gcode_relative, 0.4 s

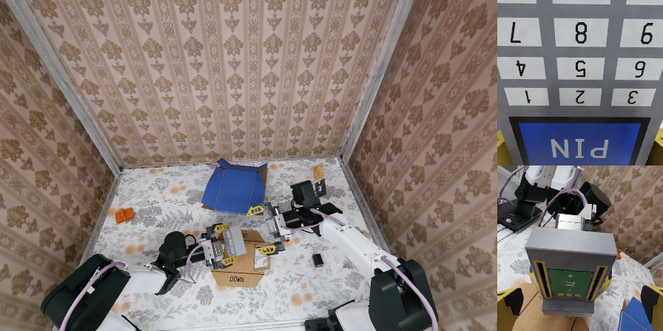R 236 -70 248, -12 97 -23, 84 22 49, 94. L 248 12 152, 28 -95 -12, -89 -21 -39, 82. Camera -89 -35 896, 67 -4 -74, -7 -100 -1

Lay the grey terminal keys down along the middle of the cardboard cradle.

T2 G91 G1 X0.8 Y-1.1 Z4.4 A-0.7 B-0.7 C-0.1 S41.4
